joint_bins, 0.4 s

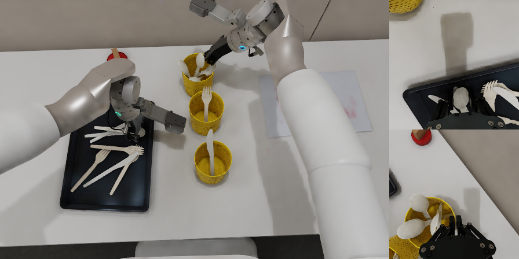R joints 81 -3 -100 -9 55 26 55, 670 -54 104, 27 47 -84, 85 -53 -2, 4. L joints -89 24 119 -71 -27 27 -57, 484 139 15, 0 -1 -100, -97 23 0, 28. Camera 149 -10 852, 38 -1 -93, -3 -100 0

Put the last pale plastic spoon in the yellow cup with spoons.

128 128 128 128 128 128 128 0 112 133 126 117 126 133 116 0
